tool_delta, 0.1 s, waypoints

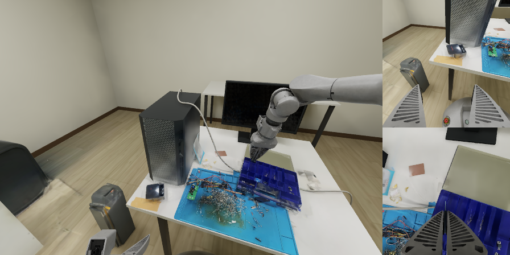R 309 512 594, -4 97 24, 99 7 -11, 6. L -209 574 261, -2 65 76, 100 1 2, 119. Base. Camera 641, 0 50 87, 100 0 0

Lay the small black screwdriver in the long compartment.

R502508502497498506495 L500500500 B499500499
